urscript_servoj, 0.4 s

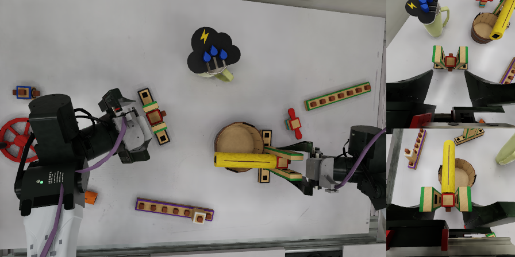R joints 8 105 72 -45 -59 -75, 338 -128 104, -2 87 -50, 100 1 -1, 63. L joints 6 107 80 -33 56 56, 433 233 133, 37 -78 -51, -90 -43 -1, 85. Camera 449 208 702, -5 -17 -98, 4 -99 16
servoj([0.1401, 1.8278, 1.2611, -0.7807, -1.0378, -1.3143]) # right
rq_move(69) # right
servoj([0.1014, 1.8589, 1.3877, -0.5743, 0.9777, 0.9740]) # left
rq_move(4) # left

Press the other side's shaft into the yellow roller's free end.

servoj([0.1413, 1.8321, 1.2483, -0.7768, -1.0213, -1.3185]) # right
rq_move(104) # right
servoj([0.0801, 1.8691, 1.3623, -0.5223, 0.9797, 0.9487]) # left
rq_move(0) # left
